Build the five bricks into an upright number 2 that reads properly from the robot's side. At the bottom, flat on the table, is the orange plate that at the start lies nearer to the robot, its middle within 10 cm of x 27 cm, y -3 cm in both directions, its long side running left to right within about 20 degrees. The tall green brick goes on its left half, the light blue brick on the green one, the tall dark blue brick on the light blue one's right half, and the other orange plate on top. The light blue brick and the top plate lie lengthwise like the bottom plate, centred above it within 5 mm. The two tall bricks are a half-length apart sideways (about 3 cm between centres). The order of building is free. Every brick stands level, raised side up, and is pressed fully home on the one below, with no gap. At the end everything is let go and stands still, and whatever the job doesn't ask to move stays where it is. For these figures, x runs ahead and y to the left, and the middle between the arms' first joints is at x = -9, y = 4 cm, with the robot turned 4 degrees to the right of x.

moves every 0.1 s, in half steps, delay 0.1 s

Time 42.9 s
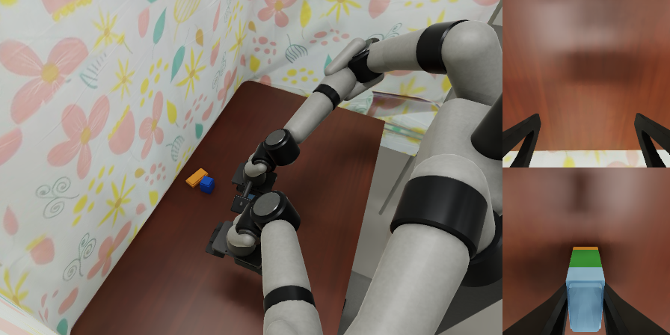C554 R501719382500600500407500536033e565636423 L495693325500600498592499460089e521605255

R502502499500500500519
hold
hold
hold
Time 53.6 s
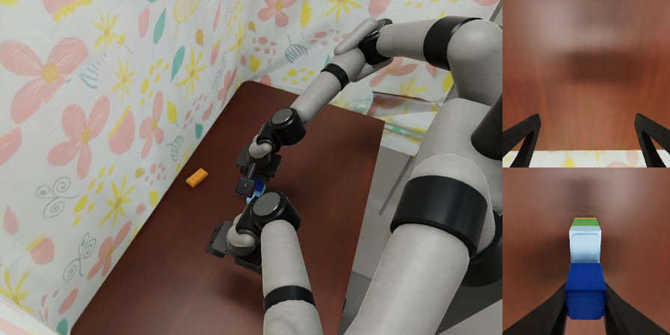C554 R503710389500600500407500536031e570627428 L495693325500600498592499460089e521605255

R500506500
R499506498
R499504498
hold
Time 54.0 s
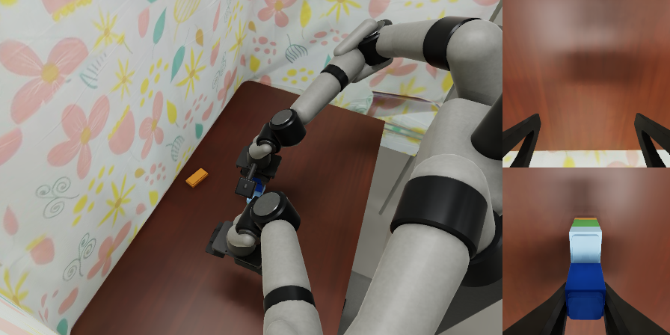C554 R504710389500600500407500536031e570628428 L495693325500600498592499460089e521605255

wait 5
R499504498
R499506498
R499508498
R502508499
R502504499
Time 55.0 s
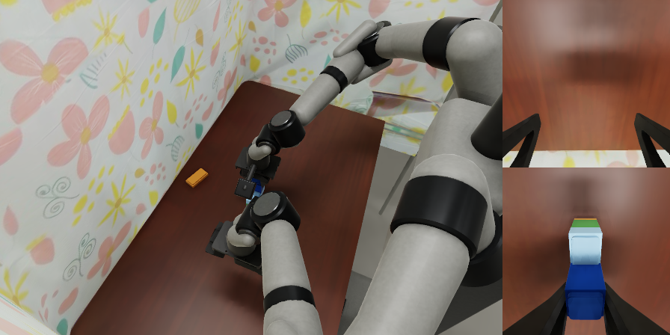C554 R503711389500600500407500536031e569628427 L495693325500600498592499460089e521605255

hold
hold
hold
R502502499499500498522
R502502499499502498522
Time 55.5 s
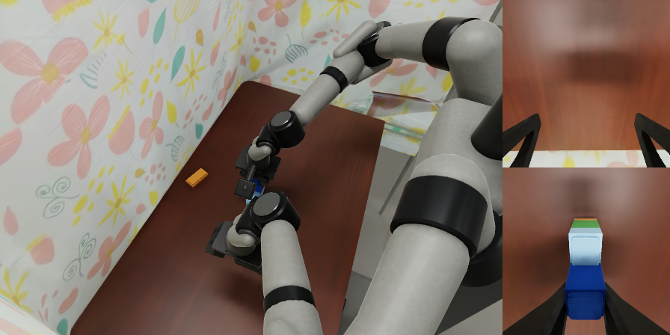C554 R503711389500600500407500536033e569628427 L495693325500600498592499460089e521605255

R502502499499502498519
hold
hold
hold
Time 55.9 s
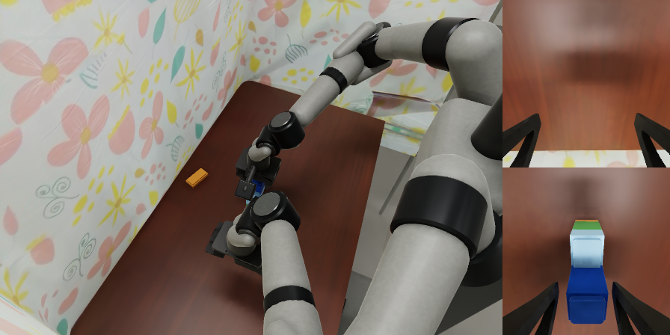C554 R503712388500600500407500536051e569628427 L495693325500600498592499460089e521605255

hold
R499478503
R499462503
R498440501503484503505
R497428503509470505505
R475434514512462503508
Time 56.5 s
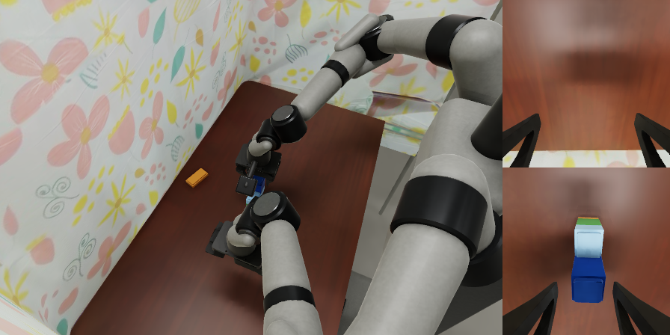C554 R504703388500600502404499527055e569622428 L495693325500600498592499460089e521605255

R454444524512462503506
R440482532513466505508
R442518527512466503506
R465528514507476501500
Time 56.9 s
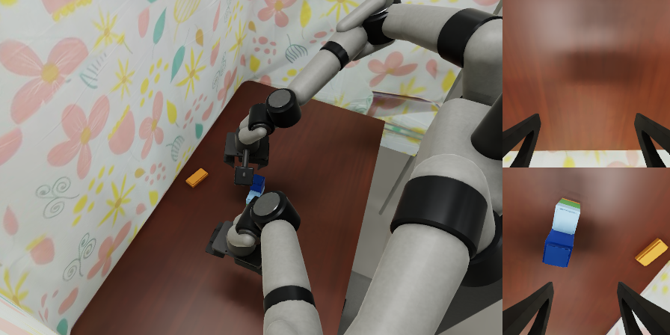C554 R492698394495599510400495501064e567614427 L495693325500600498592499460089e521605255

R466530511506476499505
R451534518510470502505
R463528515507478501500
R463526510505478502506
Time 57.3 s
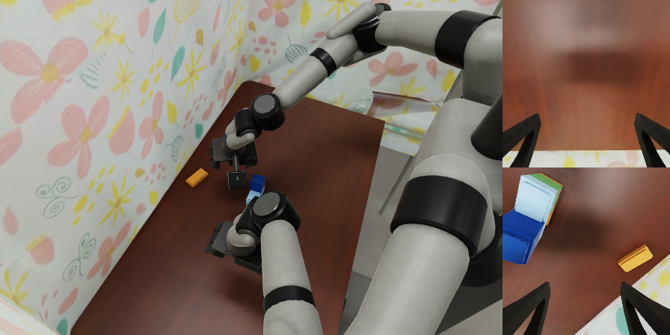C554 R485705398494599515401496485068e563617424 L495693325500600498592499460089e521605255

R448532515508470503506
R456526514506478504500
R458526510506476504505
R446530512508468503505
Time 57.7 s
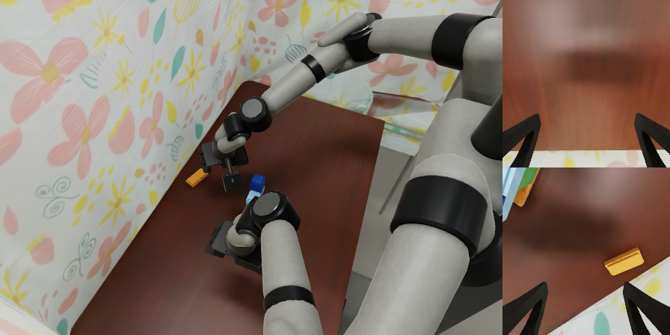C554 R477711400489598518406495467074e559621420 L495693325500600498592499460089e521605255

R457524511508478503500
R458526510505478502506
R450530510506472504506
R459526512506478504500
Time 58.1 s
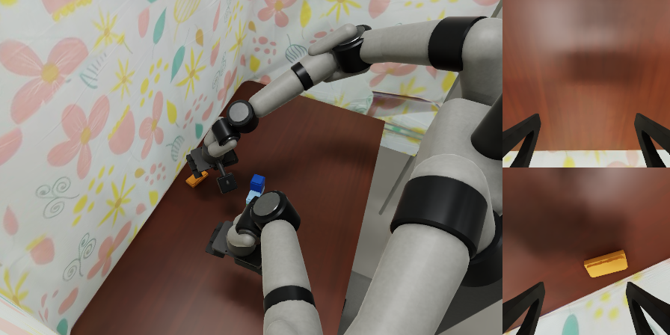C554 R467716405484596521413496450081e553624415 L495693325500600498592499460089e521605255

R469526505505478502505
R468522502505474502505
R470520503505478502500
R482514499503486501500
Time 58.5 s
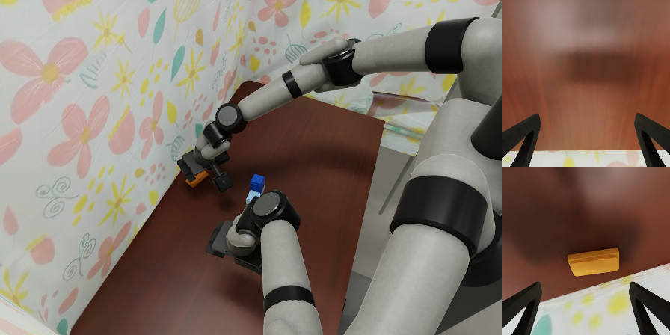C554 R462721407480595523422498437085e549628409 L495693325500600498592499460089e521605255

R488512497503484501505
R487512500505480502505
R489512501505482502500
R490510498503484503500
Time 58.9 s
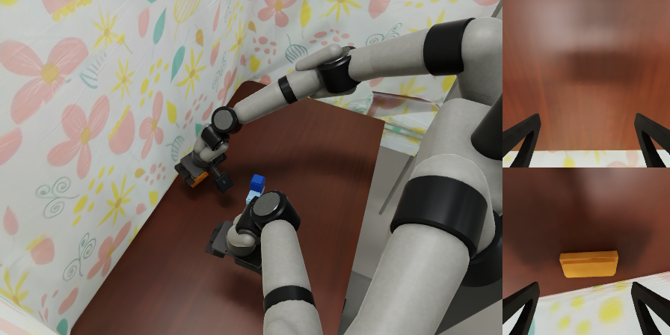C554 R460724408476594524430500429088e546629406 L495693325500600498592499460089e521605255

R492506497501490502500
R496506500
R497506499
R498510496
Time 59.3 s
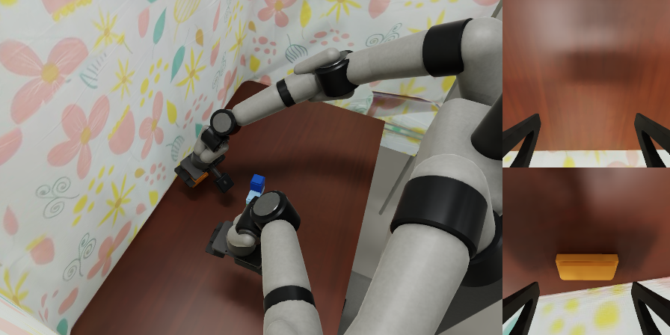C554 R459726408475594523433500426088e545630404 L495693325500600498592499460089e521605255

R497510497
R497506499
hold
hold
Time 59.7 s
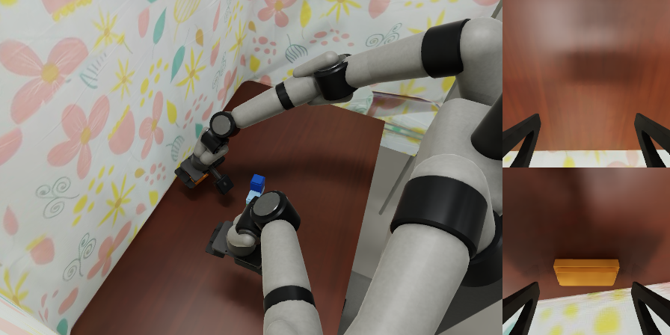C554 R459727408475594523433500426088e545631403 L495693325500600498592499460089e521605255

hold
hold
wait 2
R500508500500500500496
R500518500
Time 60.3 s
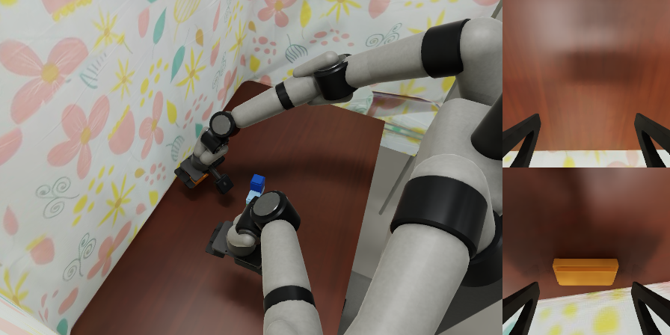C554 R458727408474594523433500426088e544631402 L495693325500600498592499460089e521605255

R499522498500502500492
R498520496500500500495
R497512497
R497510499
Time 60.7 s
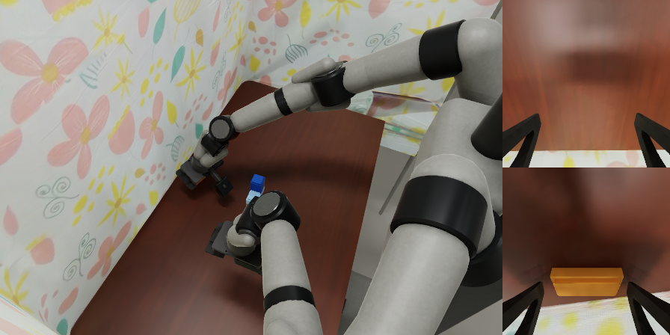C554 R458731408474594523433500426080e543633399 L495693325500600498592499460089e521605255

R499506498499500498465
R501502497499500498465
R498500496500500500478
R499500498500500500483
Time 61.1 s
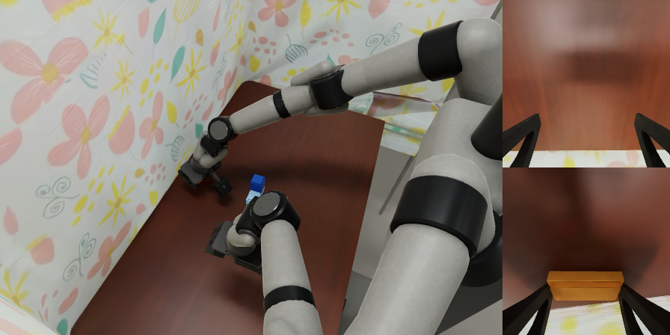C554 R458732408475594523433500426062e542633398 L495693325500600498592499460089e521605255

R499498498500500500483
R500500500500500500483
R500474500
R500450500
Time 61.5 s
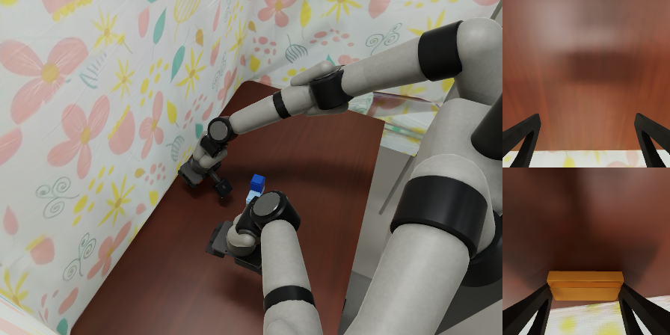C554 R458731407476594522433500426062e543631400 L495693325500600498592499460089e521605255

R512420501503494501490
R522402505503490503490
R553414495503486501490
R570430490503488501490
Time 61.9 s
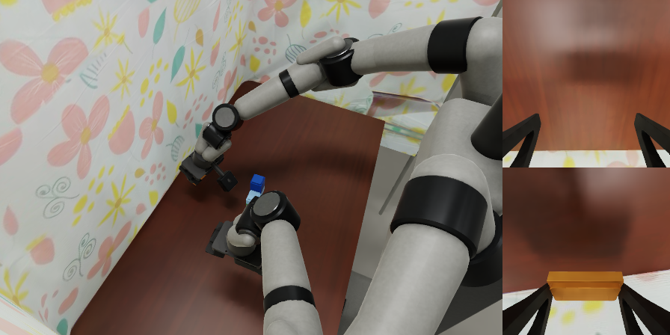C554 R463715402472594519440499420062e550622411 L495693325500600498592499460089e521605255

R576454483502488499490
R569468484502490499490
R561472485502492499490
R562472481502492499490
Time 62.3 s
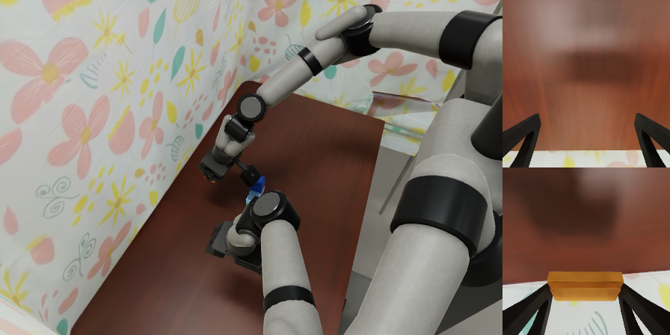C554 R477708396471594517448499414062e559612420 L495693325500600498592499460089e521605255

R561470479503492501490
R562474481502492499490
R563476480501492497490
R558474482502494499490
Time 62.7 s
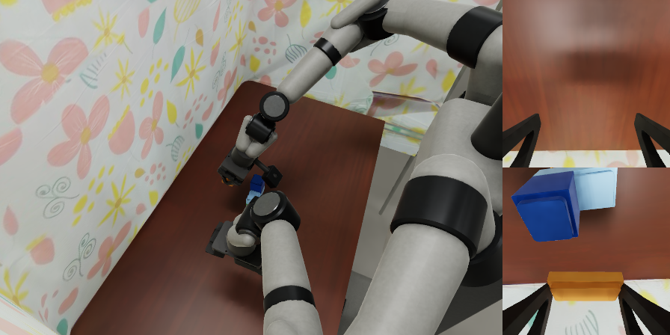C554 R489703391470594515455499411062e566605423 L495693325500600498592499460089e521605255

R552478483502494499490
R536486492
R529492496503494501490
R528496494503492501490
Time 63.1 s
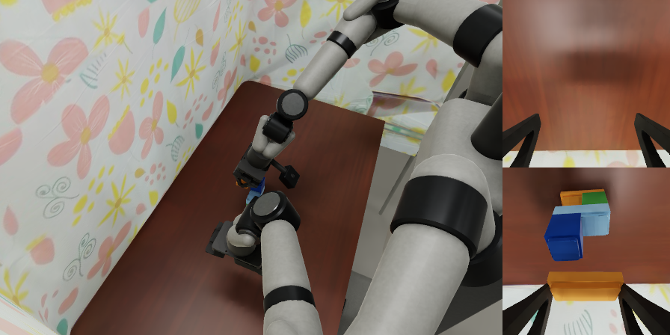C554 R496700387469594514459500409062e570601425 L495693325500600498592499460089e521605255

R529498491500494500490
R521496493500496500490
R516498497500496500490
R511504499
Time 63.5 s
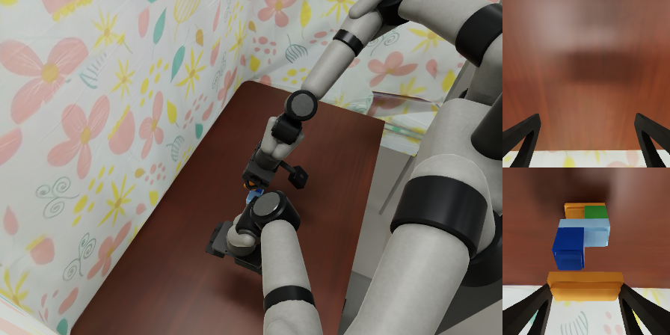C554 R500699385469594512463500407062e572600426 L495693325500600498592499460089e521605255

R509508500
R507512501
R504512500
R506514499
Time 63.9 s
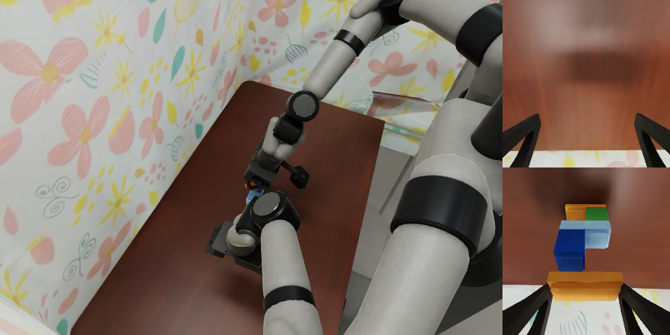C554 R501700385468594512464500407062e572600426 L495693325500600498592499460089e521605255

R506512499
R503506501
R501504502
hold
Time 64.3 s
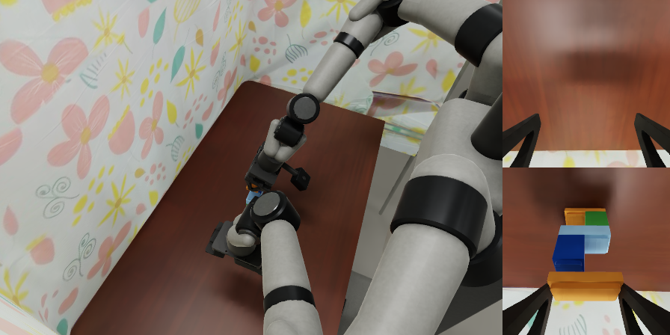C554 R501702385469594512464500407062e572601426 L495693325500600498592499460089e521605255

hold
hold
hold
hold
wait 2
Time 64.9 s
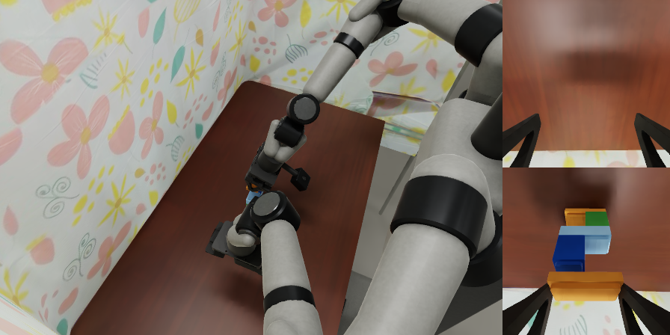C554 R501702385469594512464500407062e572601426 L495693325500600498592499460089e521605255

hold
R501502502
R499504503
R496506502
R498508501
R499508498
R500506500
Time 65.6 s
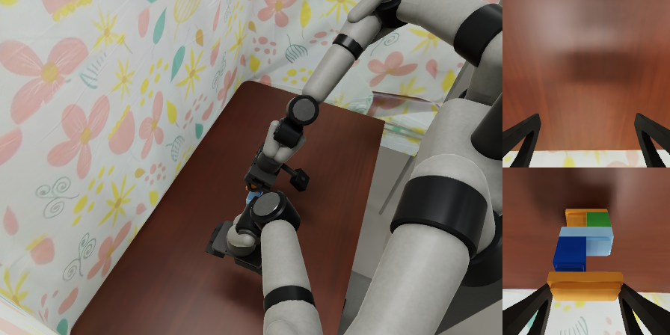C554 R501703386469594512464500407062e572602426 L495693325500600498592499460089e521605255

R500506500
R500504500
R500504500
R500504500
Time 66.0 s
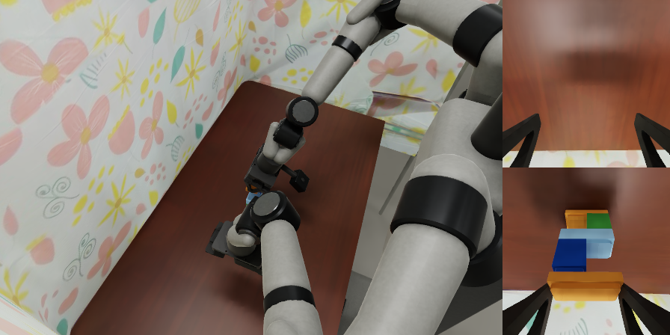C554 R501704386469594512464500407062e571602426 L495693325500600498592499460089e521605255

R500504500
hold
R500504500
R500504500
R502504499
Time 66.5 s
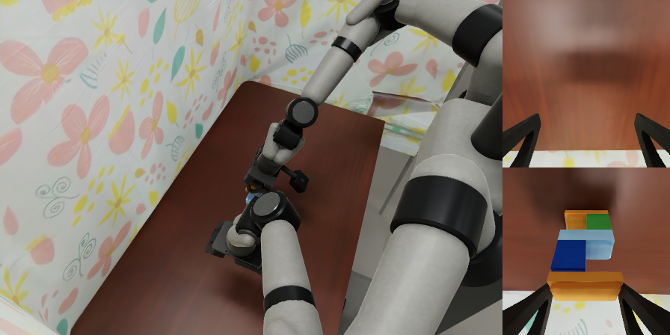C554 R501705386468594513464500407062e571603426 L495693325500600498592499460089e521605255

R504504498
R504504498
R504504498
R504502498
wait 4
R499502498
hold
R500504500
R501506502
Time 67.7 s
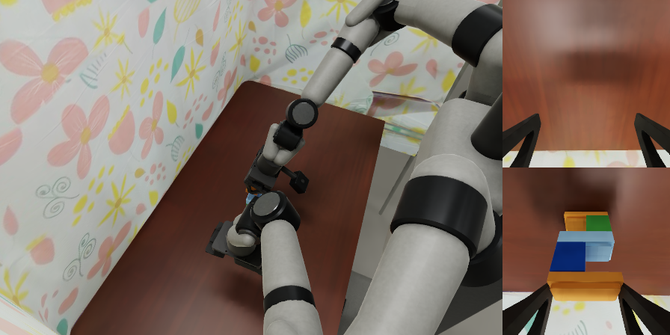C554 R501705385469594512464500407062e571603426 L495693325500600498592499460089e521605255

R500506500
R498504501
R499504503
R501504502
hold
R501504502
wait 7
R501504502500500500523
R501502502500500500523
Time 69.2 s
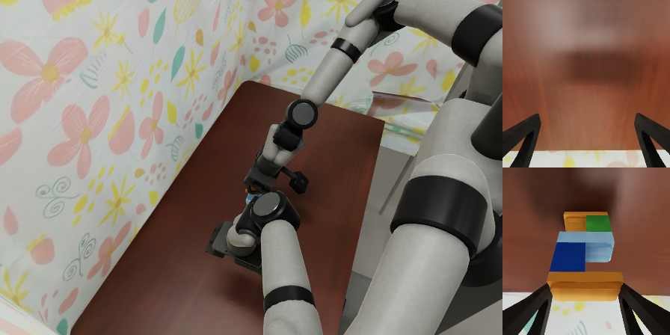C554 R501706385468594512464500407065e571603426 L495693325500600498592499460089e521605255

R501502502500500500519
R495496503
R495494503
R495494503
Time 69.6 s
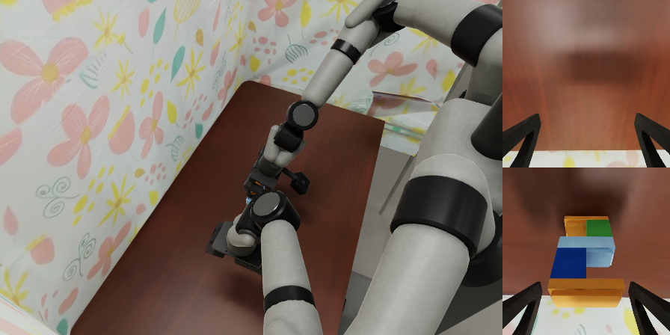C554 R502707385469594512464500407083e571603426 L495693325500600498592499460089e521605255

R495494503
R497474503
R498452505
R513432514
R522420523
R530432532
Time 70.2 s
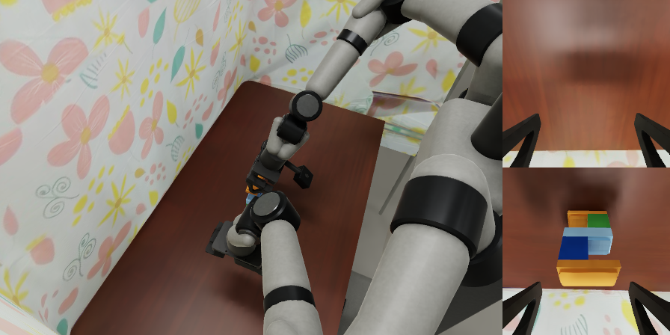C554 R505697387469594511465499406083e576597426 L495693325500600498592499460089e521605255

R530448532
R520472519
R511490506
R504496498
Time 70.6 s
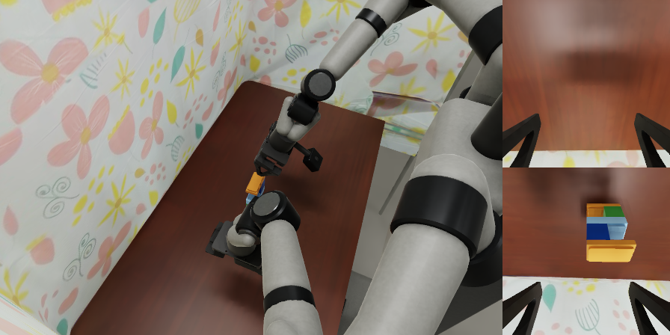C554 R508690392468594513464500407083e583591427 L495693325500600498592499460089e521605255

R503498497
R502498495
R502498495
R503498497
R503498497
R503498497
R503498497
R503498497
R503498497
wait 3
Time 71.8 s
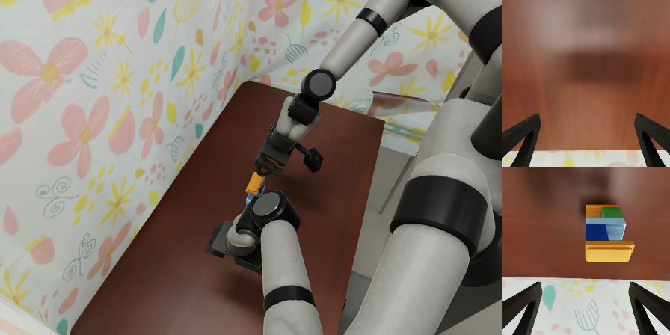C554 R508690391468594512464500407084e583591427 L495693325500600498592499460089e521605255

hold
hold
hold
hold
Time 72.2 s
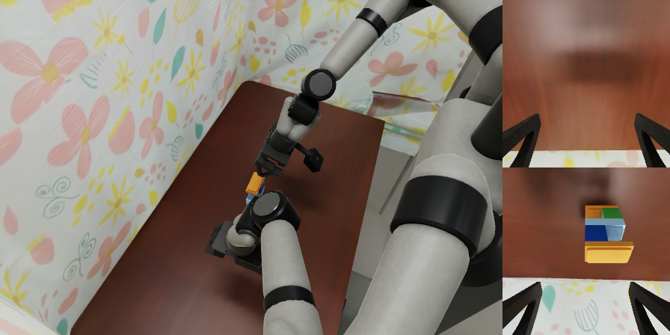C554 R508690391468594512464500407084e583591427 L495693325500600498592499460089e521605255

hold
hold
hold
hold
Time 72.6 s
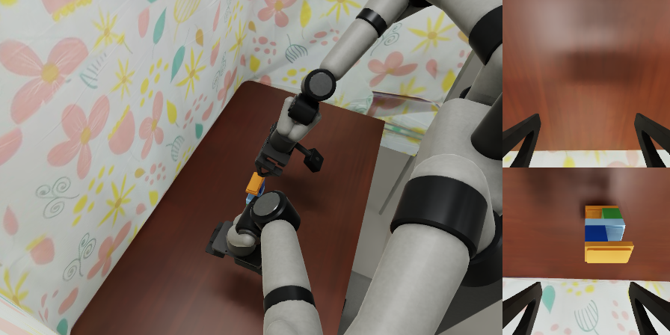C554 R508690391468594512464500407084e583591427 L495693325500600498592499460089e521605255

hold
hold
hold
hold
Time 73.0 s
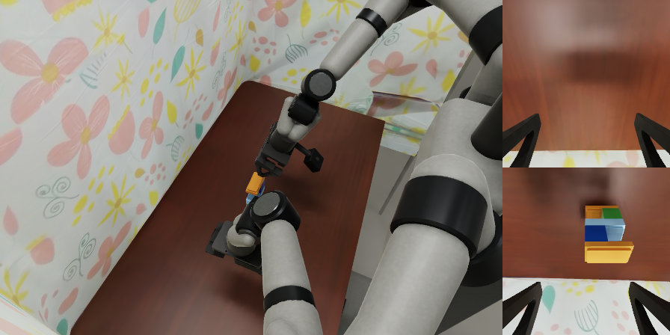C554 R508690391468594512464500407084e583591427 L495693325500600498592499460089e521605255

done
